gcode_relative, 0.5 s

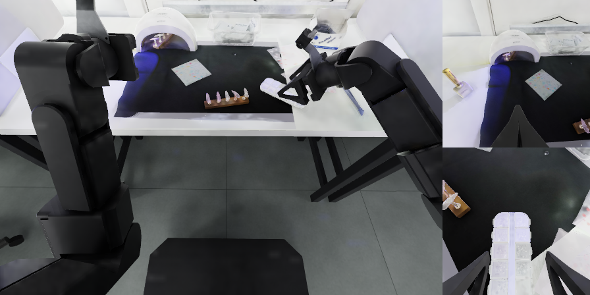R 618 -149 29, 42 57 -71, 82 -57 2, 66. L 570 210 153, 89 -5 -46, -5 -100 1, 0. Base. Camera 219 24 390, 50 0 -86, 1 -100 1

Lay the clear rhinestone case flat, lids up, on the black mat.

T1 G91 G1 X-1.0 Y4.5 Z-8.7 A0.2 B1.1 C0.1 S67.8
